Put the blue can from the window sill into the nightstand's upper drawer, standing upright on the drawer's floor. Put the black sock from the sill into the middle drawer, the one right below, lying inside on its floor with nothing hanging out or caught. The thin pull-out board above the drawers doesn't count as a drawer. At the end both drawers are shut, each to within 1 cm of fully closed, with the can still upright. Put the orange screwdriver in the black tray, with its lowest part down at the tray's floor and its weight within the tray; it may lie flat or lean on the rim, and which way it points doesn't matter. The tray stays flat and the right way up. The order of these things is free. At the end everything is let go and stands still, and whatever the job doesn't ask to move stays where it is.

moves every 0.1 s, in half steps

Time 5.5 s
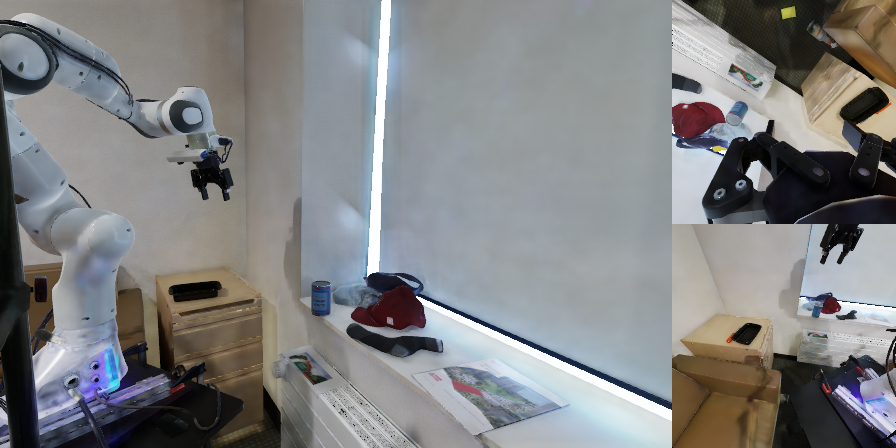C507 R402521528512597522409502541086e351455402

R489528507500494510500
R479554516498488522500
R479552516498488522500
R478564523500486526500
R476570529500484528500
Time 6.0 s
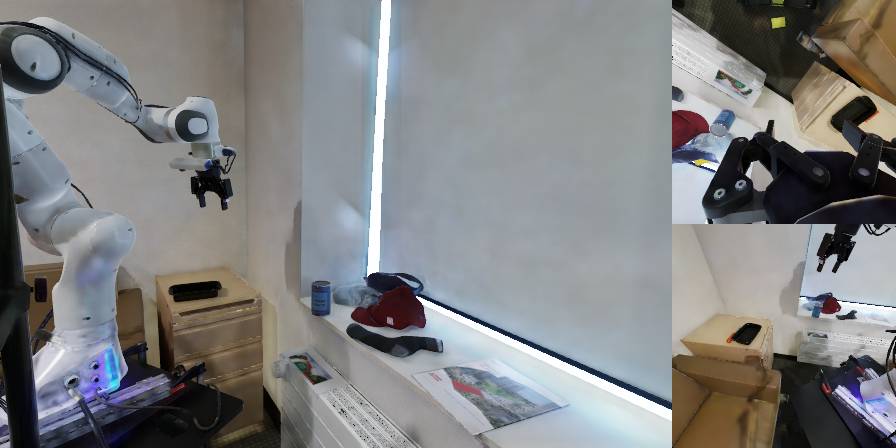C507 R398529529501598520407493537086e354453405

R472572531501482530500
R470580533502482533500
R469584534503482534500
R469584534503484534500
R469586534506486534500
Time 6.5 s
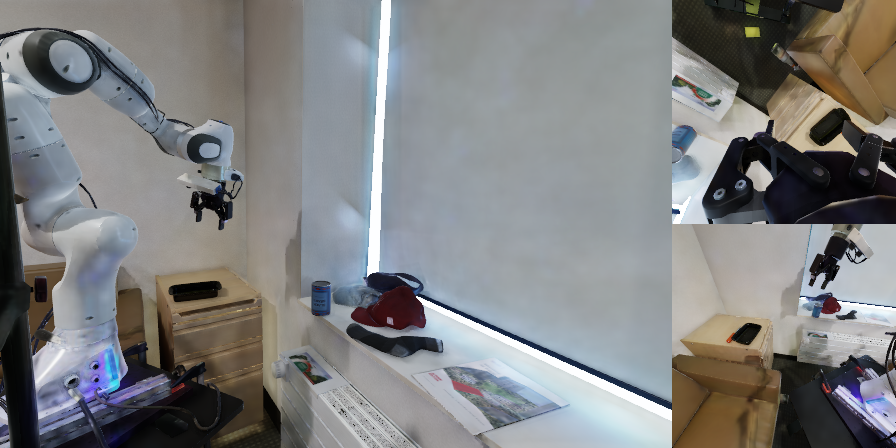C507 R392545534478596518408474528086e362450414

R468586536507486532500
R468586536507488532500
R479564529506490524500
R480564530508492522500
R476568532509494523500
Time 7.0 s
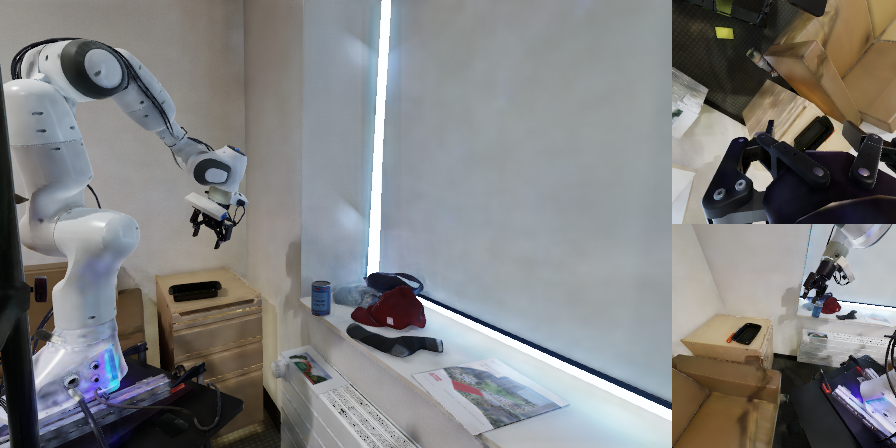C507 R386559538460590518412457521086e367449427

R473576535510494526500
R481562529507496519500
R483568530509496518500
R481570536510498519500
R477576541512498520500
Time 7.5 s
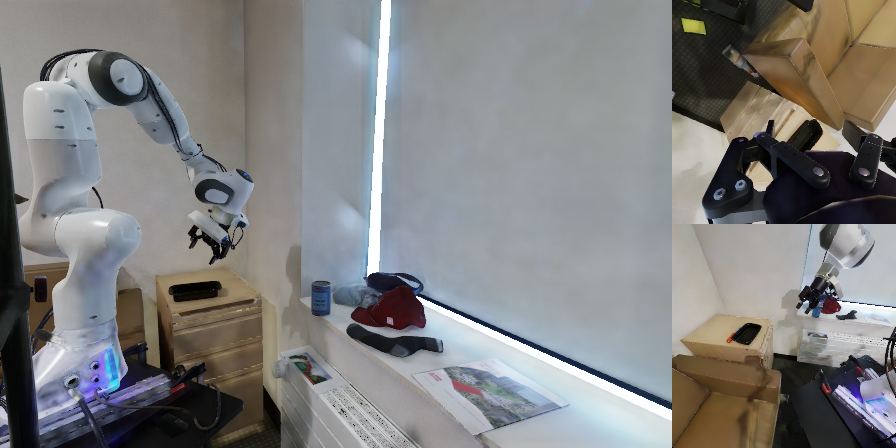C507 R380572541446582521420443517086e371450439

R486564535510498513500
R489568538511498512500
R487570541511500512500
R481578544513500513500
R488566537510500510500
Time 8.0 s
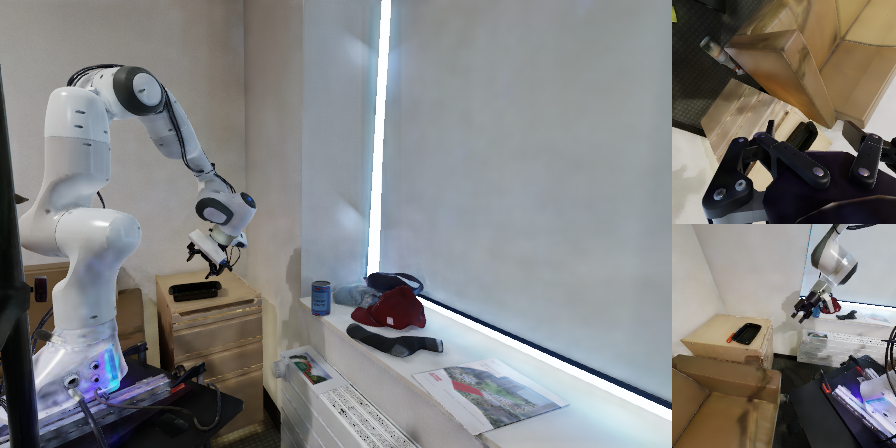C507 R375586544438575525426434513086e373454453

R487570538511500509500
R481574542512500507500
R476580545514502509500
R481566539511500506500
R484572538510502503500
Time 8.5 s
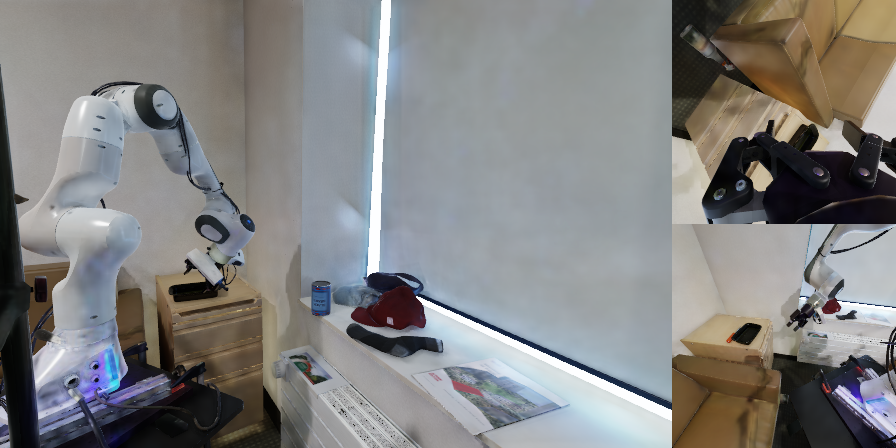C507 R370599548434569529430429510086e374460466

R486574543513502503500
R481582544516504503500
R489568538513502500500
R491576536513502497500
R490578541514504496500
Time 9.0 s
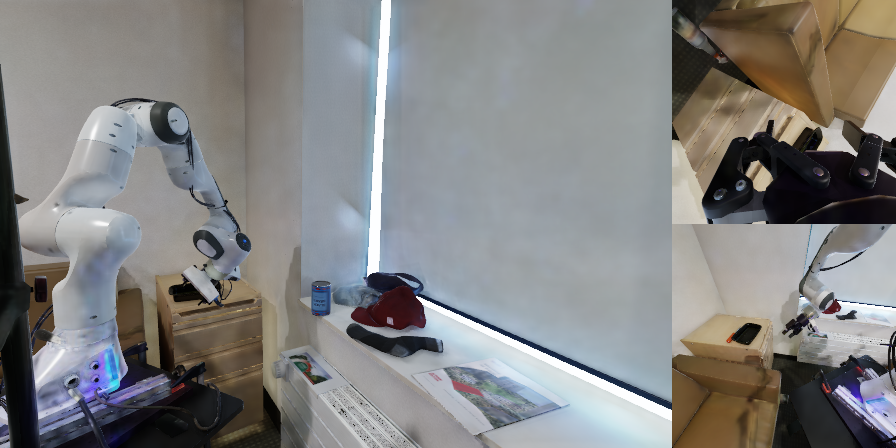C507 R365612552433566533432427506086e375467478

R484586544514504496500
R489570535511502496500
R489576535511502493500
R491580539513504490500
R487588541516504490500
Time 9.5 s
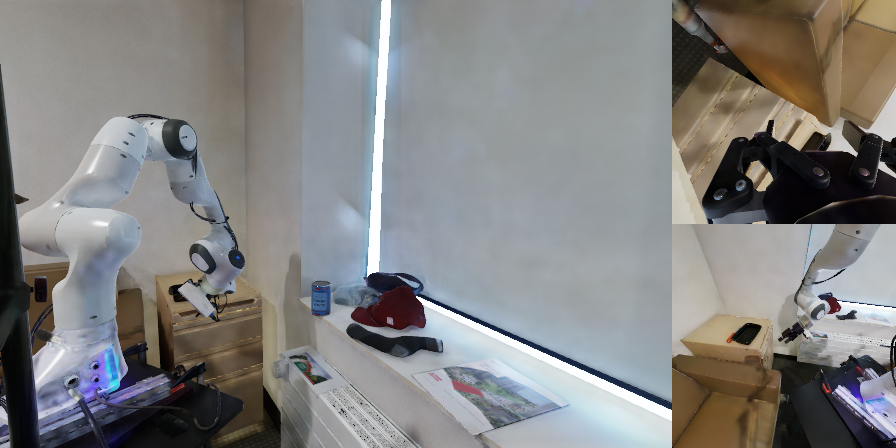C507 R360625556434565539430428502086e376476487

R489572535512502492500
R490578534512502489500
R491582536513504487500
R488592539516504484500
R490576531511502486500
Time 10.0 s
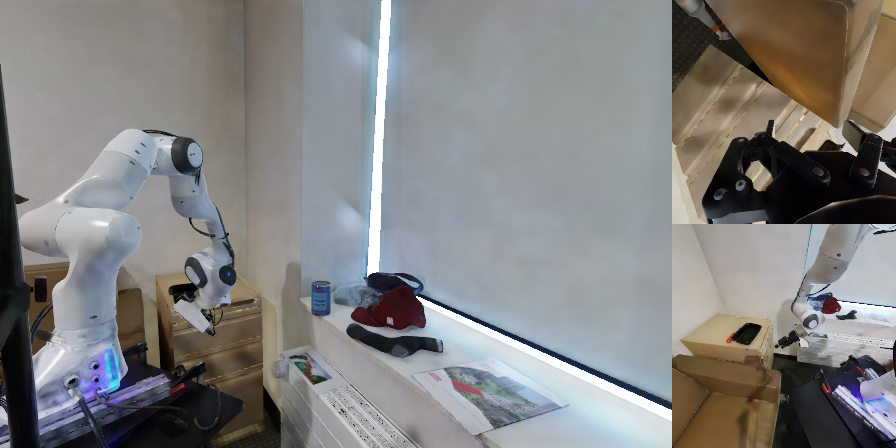C507 R356639560438564544427432497086e376486495

R490582531510500485500
R492586532510502482500
R489594535512502479500
R491580529510502482500
R490586528508500481500
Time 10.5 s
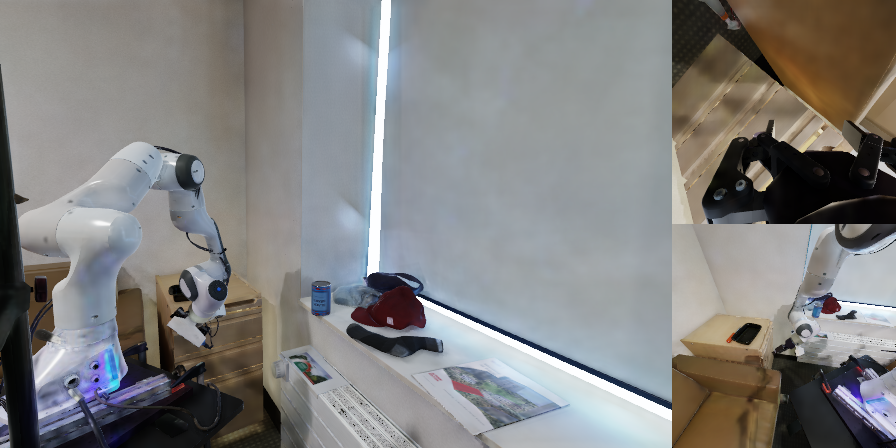C507 R353652563443566549422438494086e374497501

R493590528509500479500
R493598530512500476500
R494580526509500479500
R494586523508500478500
R497590526509502476500
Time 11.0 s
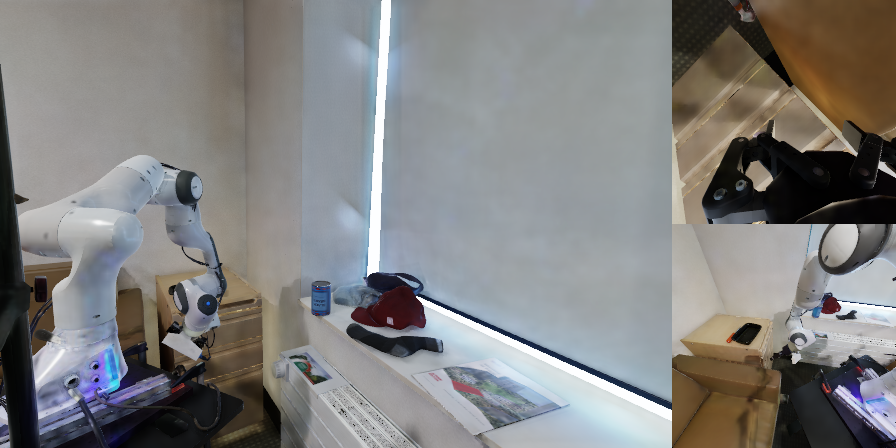C507 R350666566450568553416446490086e370509506

R497600529512502473500
R499584523508500478500
R501590521506500477500
R504594524508500475500
R504600527510500472500
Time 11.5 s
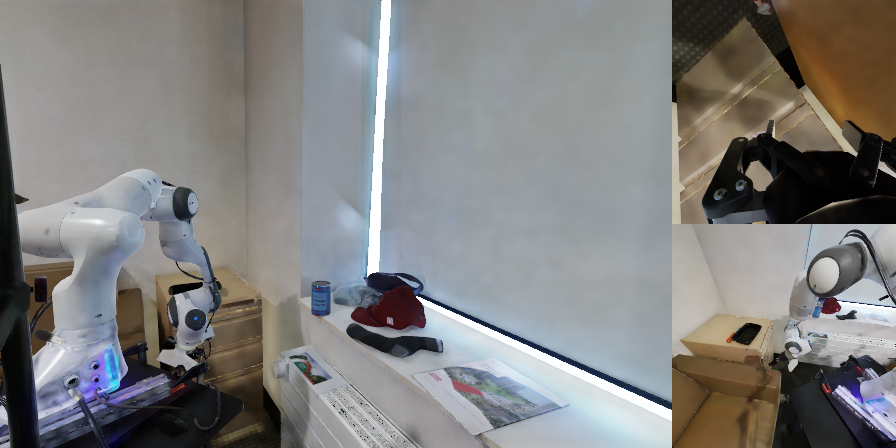C507 R348681568458570558411456488086e364522509

R503582521506498477500
R502586520505498478500
R503582521507500479500
R506578524507500479500
R506574521505500481500
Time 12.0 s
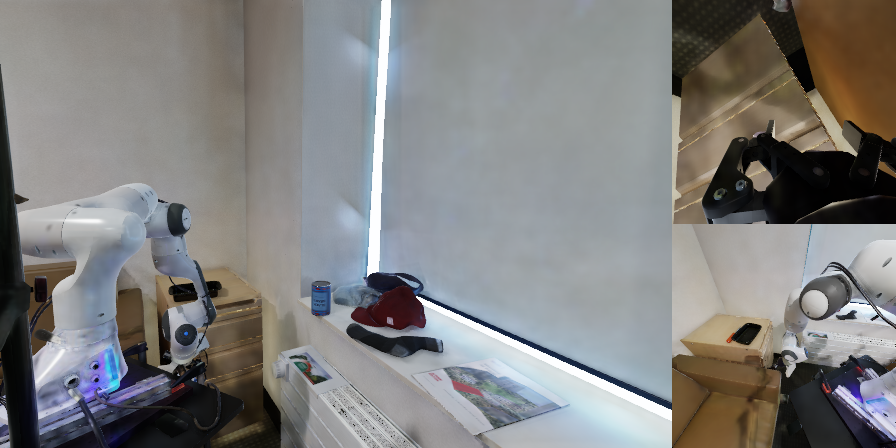C507 R346694570464571561407466486086e358535509

R506564518504500483500
R507546516503500487500
R508538515502500488500
R510532516502500488500
R511530515502500488500
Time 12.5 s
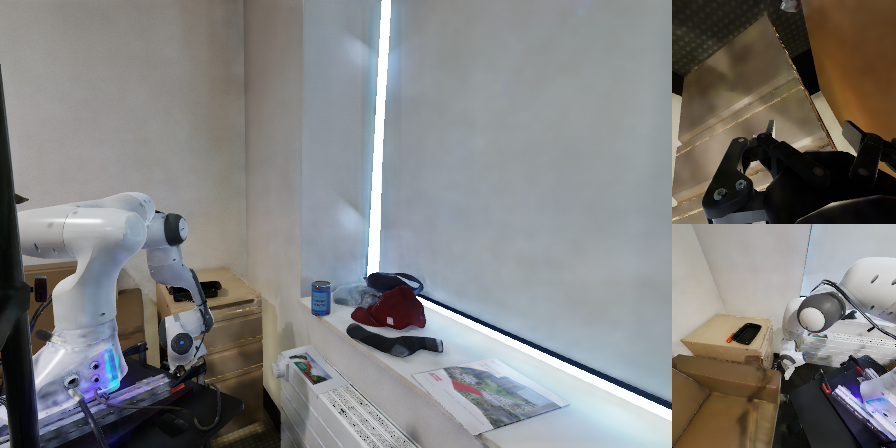C507 R345701571467571562406469485086e356542508

R510528513500500490500
R508530512500500490500
R510530510500500490500
R508528509500500490500
R508522509500500490500e478526492
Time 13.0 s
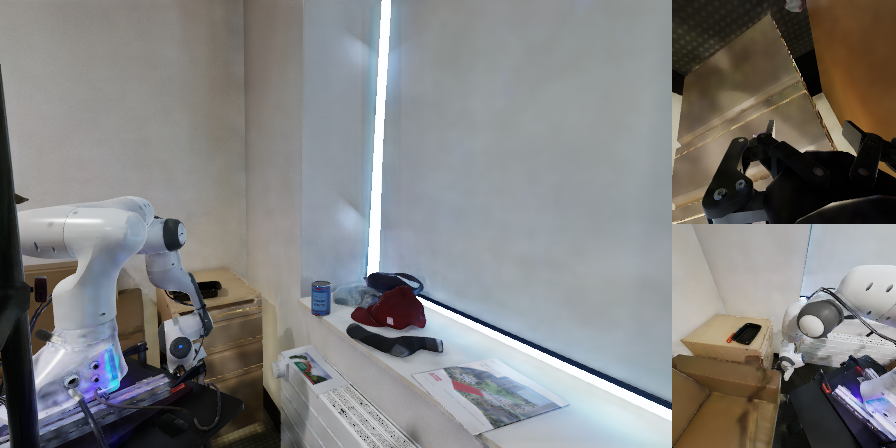C507 R345705571468571563405472484086e355546507

R509516508499500492500e479518493
R508512509499500492500
R508508509499500494500
R509506508
R511506506
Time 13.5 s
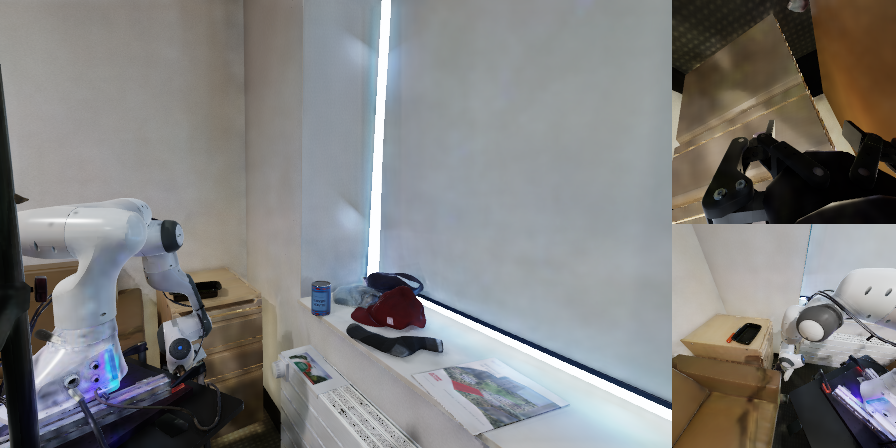C507 R345706572469571563405473483086e353548507

R509506505
R505504504
hold
hold
hold
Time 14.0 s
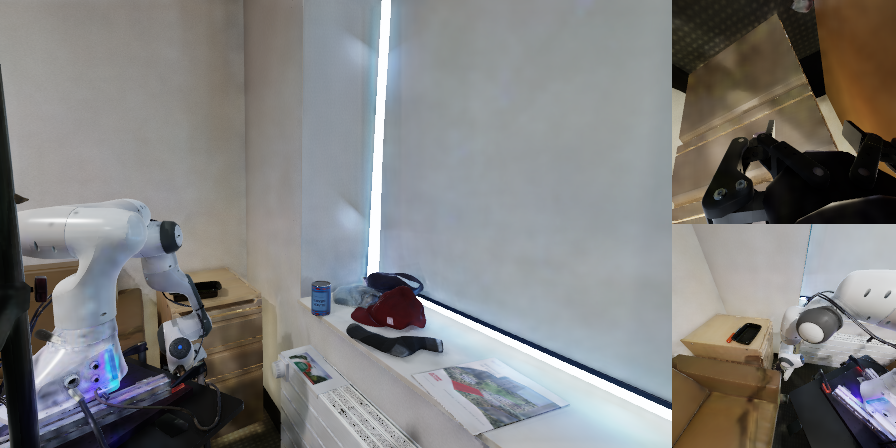C507 R346707573471572563405475484086e352549506

hold
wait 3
R492498509
R486498520
R479498529
R473498535
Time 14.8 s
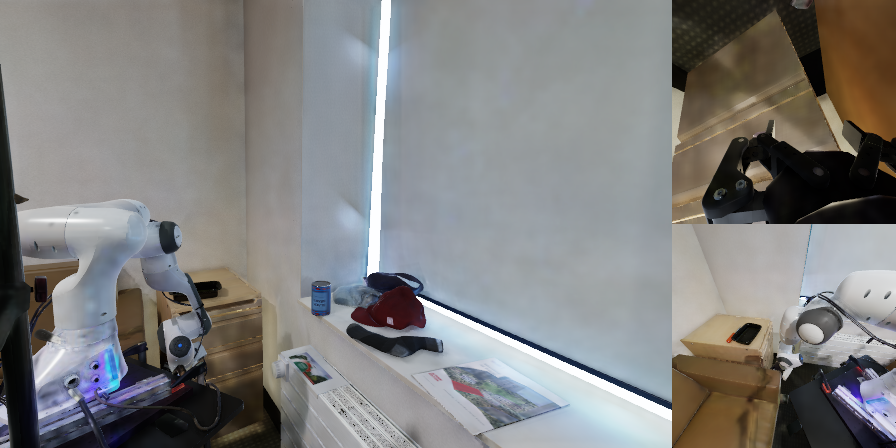C507 R346706575471572563404475484086e352549506

R472500534
R473502532
R484504523
R493506515
R516504518
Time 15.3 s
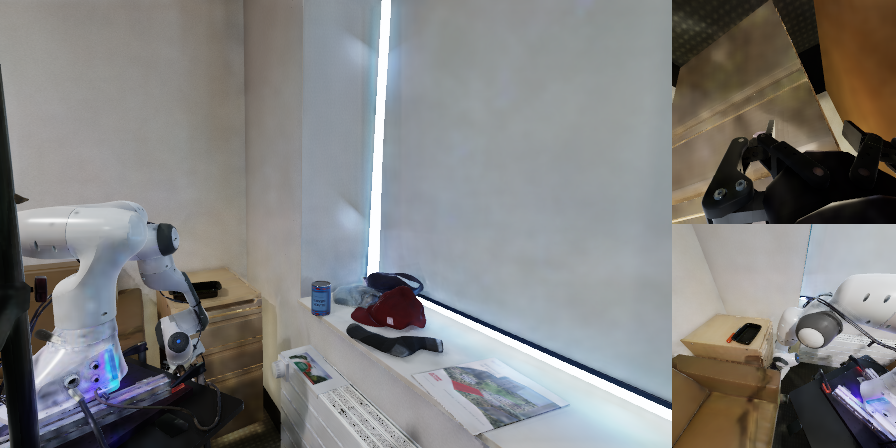C507 R342706580471572563404475484086e350551506

R536502525
R555498537
R567496545
R565494541e556516502
R573494547e557516503
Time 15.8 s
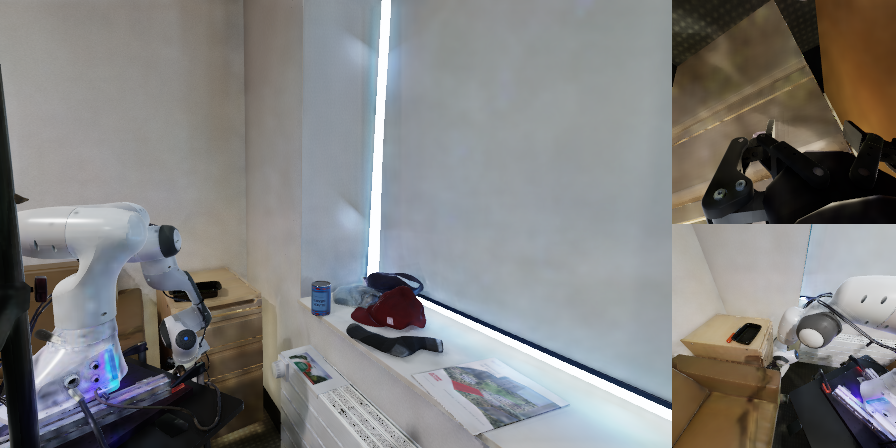C507 R344706582468573560405474481086e352552506

R577492538504506498500
R584492531504508498500
R595492514503510497500
R605492499501510496500
R621494476498510496500
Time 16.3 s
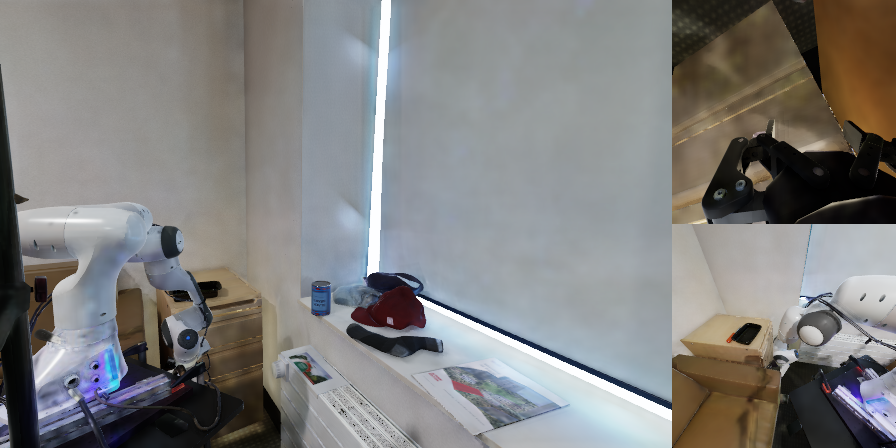C507 R344706582466573559406473480086e354552506

R636494455497510495500
R649494436494508495500
R641492448495508493500
R645492444495508491500
R649492439495508491500
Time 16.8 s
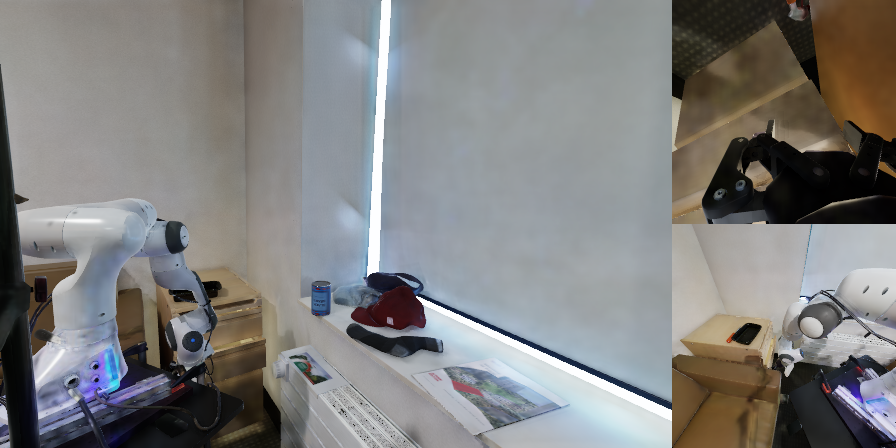C507 R350706573465575556406470481086e357548507

R638492456496508489500
R645492451496508489500
R648492446496508489500
R640492460499508489500
R643492452499508489500
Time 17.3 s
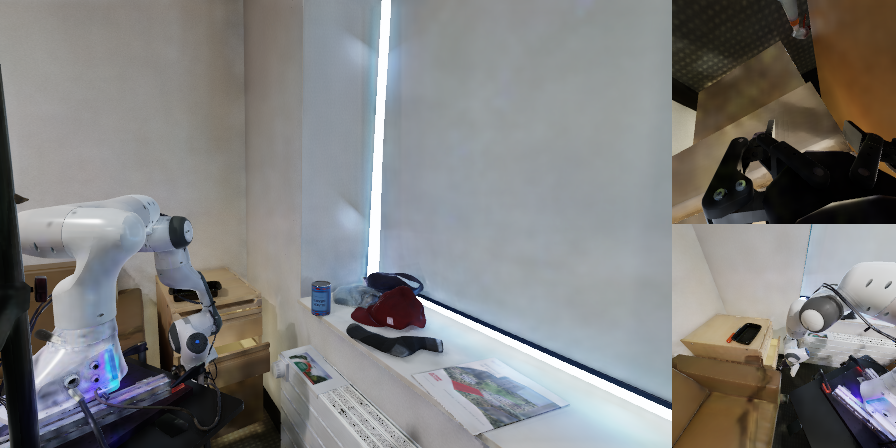C507 R357706563465577553406470482086e361544508

R648492446497508487500
R640492460499508489500
R644492455497508487500
R647492451497506487500
R639492464499508489500
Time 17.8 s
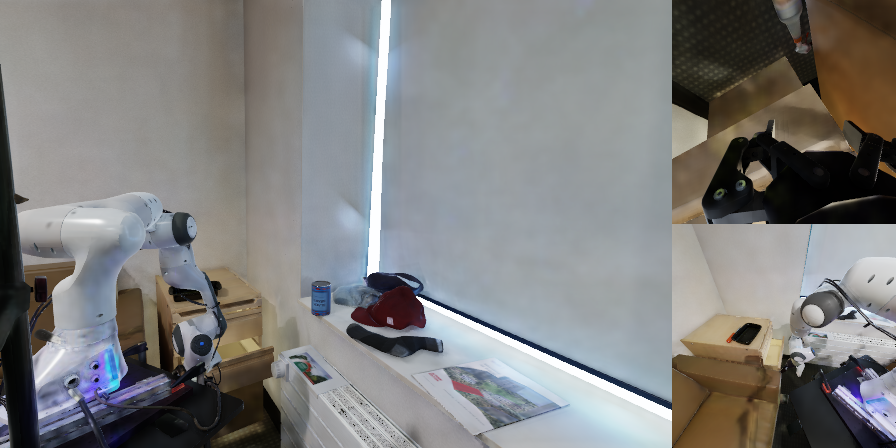C507 R363706553465580549406470483086e364542509

R640492463499508489500
R633492475502508488500
R631492476502508488500
R632492479502508488500
R630492481502508488500
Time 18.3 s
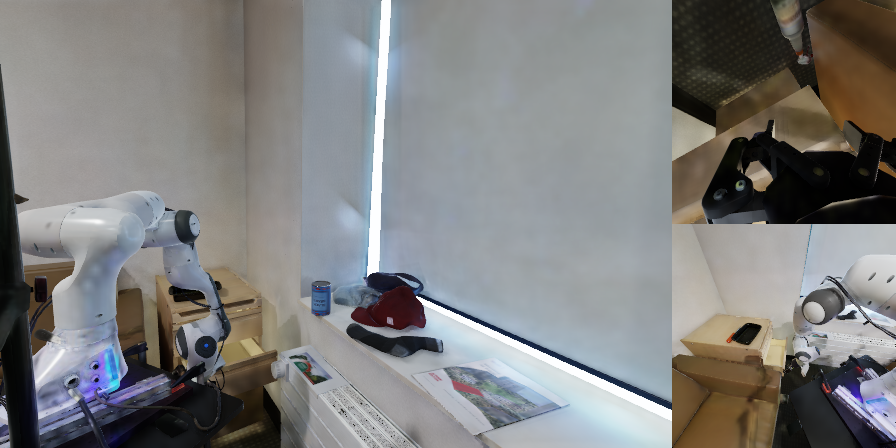C507 R368706545465581546406469483086e366540509

R628492484503508487500e543494499
R622492494505510488500e540496499
R618492499505510488500
R617492503505510488500
R616490505503508487500
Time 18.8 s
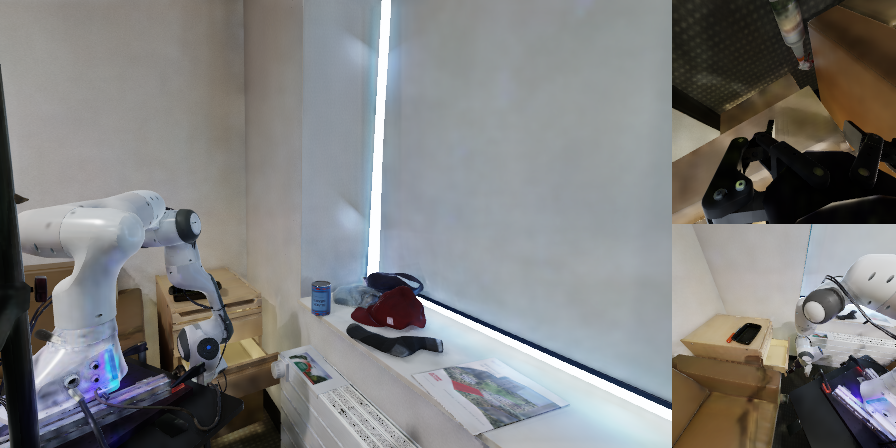C507 R371706541465582545406469483086e367540509

R617490503503508487500
R617492503503508487500
R613492508505510488500
R609492513505510488500
R608492517506510489500
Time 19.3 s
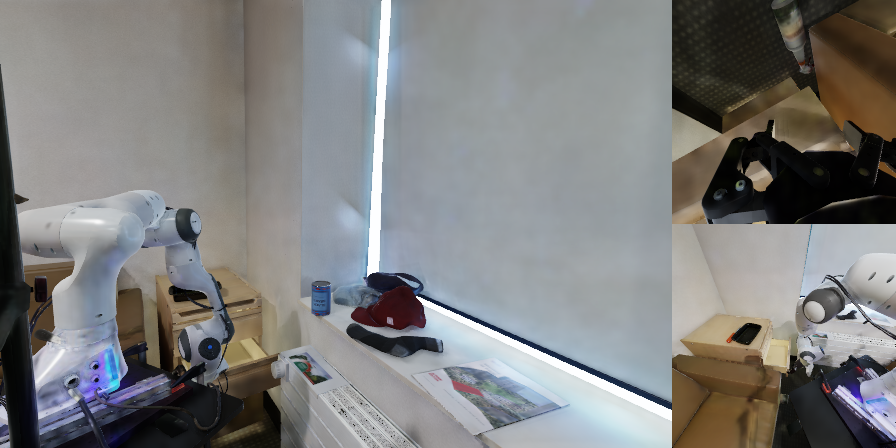C507 R373706538465583544406469483086e367540509

R606492520506510489500
R606492520506510489500
R604492521506510489500
R604492521506510489500
R604492521506510489500
R604492521506510489500
R575492513506508489500
R546492504506504489500
R521494497506500489500
R497494482506494489500
R474494465505486491500e462492502
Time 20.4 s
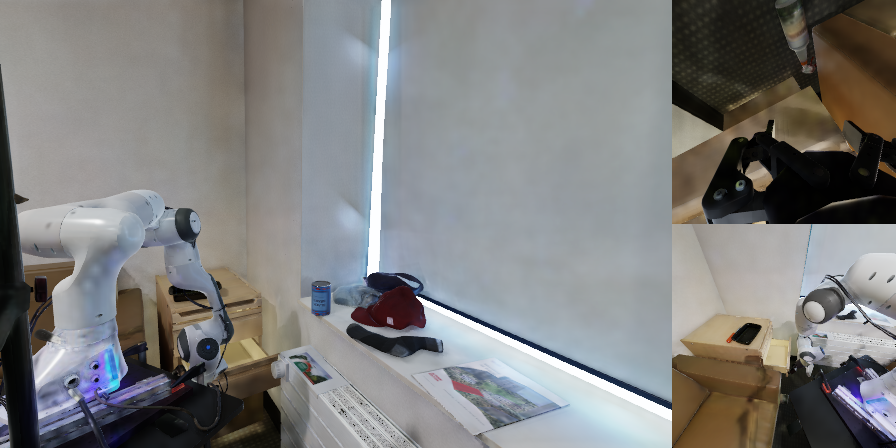C507 R373706538467583545406472481086e366539509

R479492457505482494500e460492501
R484488453504478498500
R500474459504482501500
R515460463505488504500
R510418472505488504500e489432504
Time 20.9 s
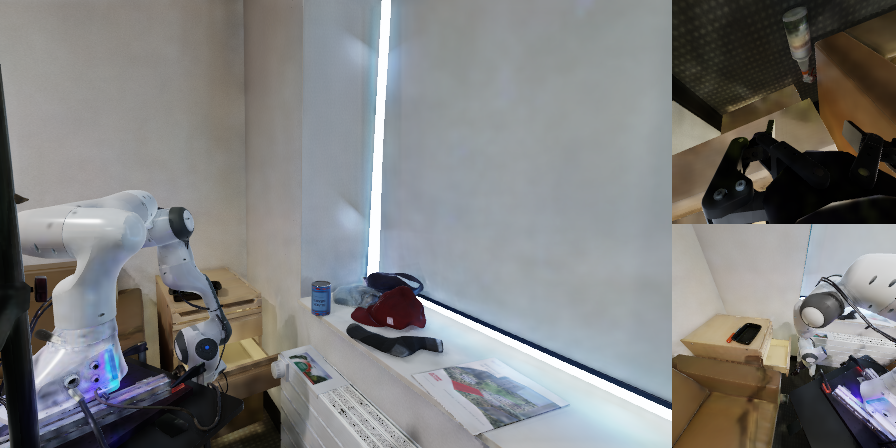C507 R376706532467585542406476474086e361538509

R498376483505488507500e480392502
R477342499505486507500
R463362501504490508500
R453352503504492511500
R435368522505498512500
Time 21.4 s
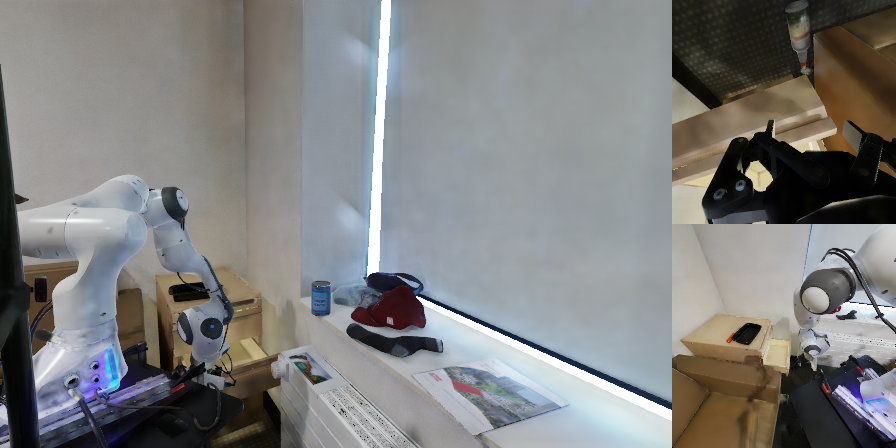C507 R377688535466584542407478469086e356524509

R425378544508502512500e468386479
R417406559510506510500e465414479
R415432562511510509500
R420456559509512508500
R443474531505510507500
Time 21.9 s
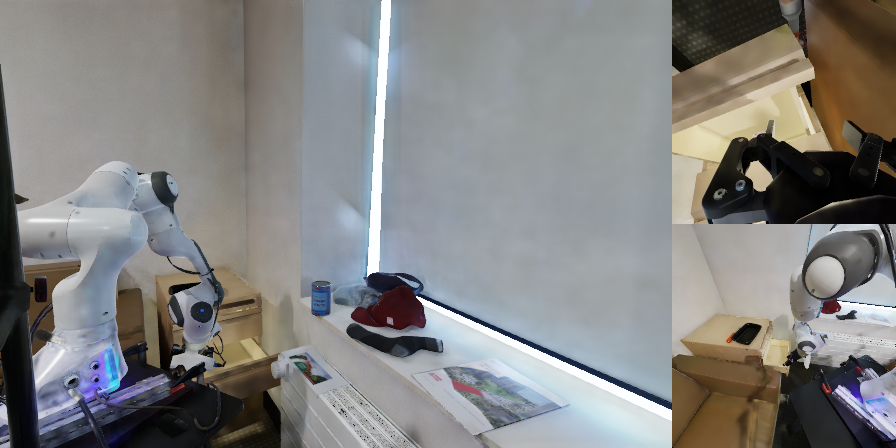C507 R365676549465579550407477472086e350513506

R448482538506510505500
R452484549506512505500
R444482565509514505500
R453484547506510505500
R452486546505508504500
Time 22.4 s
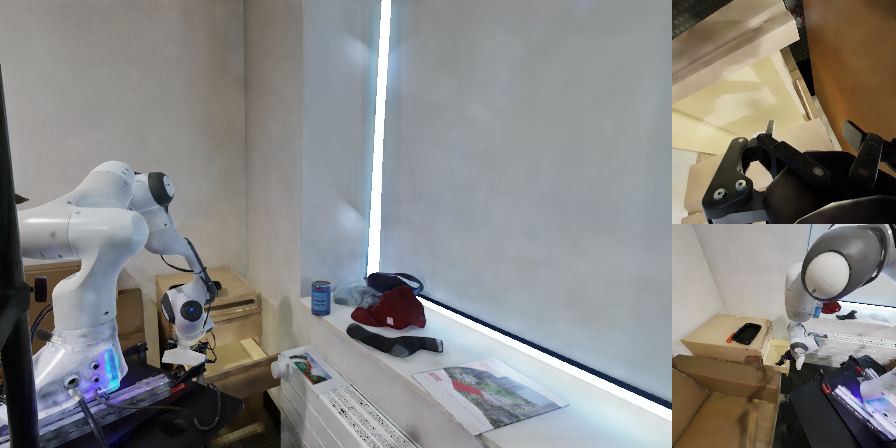C507 R357674559467576556406476477086e347513506

R456490541505508504500
R459490544506510502500
R461494538505508504500
R466496532503506503500
R476500516
